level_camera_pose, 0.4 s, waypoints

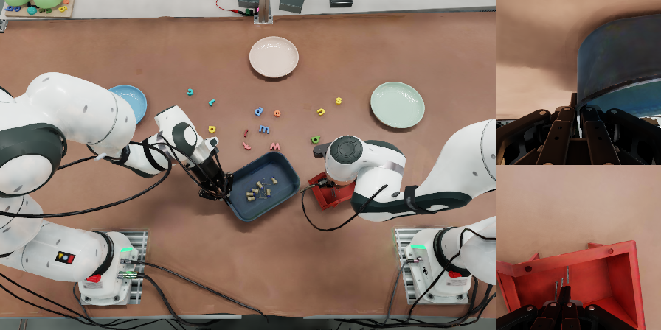R 281 974 266, 21 98 4, 96 -21 17, 1. L -85 975 212, 46 66 -59, 85 -14 50, 5. Camera 1034, -2 94 33, 100 2 0
R570743316521598504596479517001 L479744303546566441585486550005

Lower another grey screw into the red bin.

R571749317520598506596479516000 L479744303546566441585486550000
